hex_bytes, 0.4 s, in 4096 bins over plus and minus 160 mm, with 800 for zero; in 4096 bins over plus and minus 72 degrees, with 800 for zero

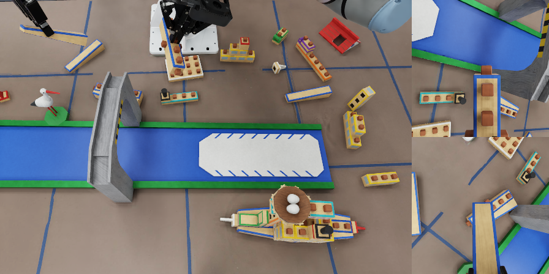R -402 536 557, 26 94 -22, 69 -34 -64, 32. L -52 495 503, -41 91 -6, -88 -41 -22, 14. Camera 791, 4 91 42, 100 -5 0

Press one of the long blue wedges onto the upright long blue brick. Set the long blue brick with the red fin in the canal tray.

8AFBB684566AA2A66FFFE898B87AAA688727B3BFFF
